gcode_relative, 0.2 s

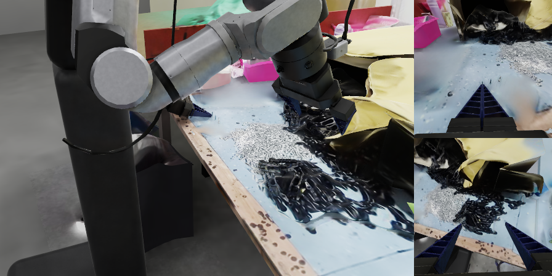R 349 -306 216, 56 17 -81, 28 -96 0, 103. L 311 184 13, 90 -19 -39, -21 -98 0, 3. Camera -117 -840 556, 33 80 -50, 93 -38 0

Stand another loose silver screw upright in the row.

T2 G91 G1 X0.3 Y0.3 Z-1.4 A0.0 B0.0 C0.0 S0.0
